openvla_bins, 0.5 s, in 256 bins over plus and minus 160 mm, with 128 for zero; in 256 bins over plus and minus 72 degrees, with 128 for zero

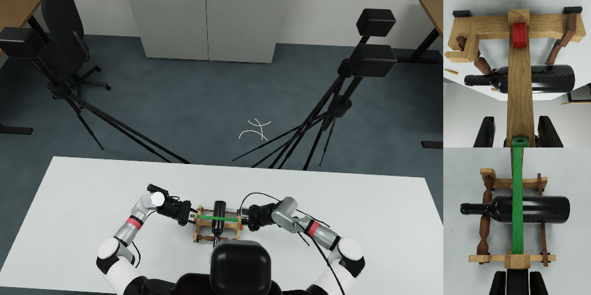R 116 362 1181, -70 29 65, 10 -86 49, 23. L -140 353 1214, 56 46 69, 10 -86 50, 40. Camera 1395, 1 -50 -87

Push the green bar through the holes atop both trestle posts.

128 128 128 128 128 128 0 103 115 100 127 124 128 138
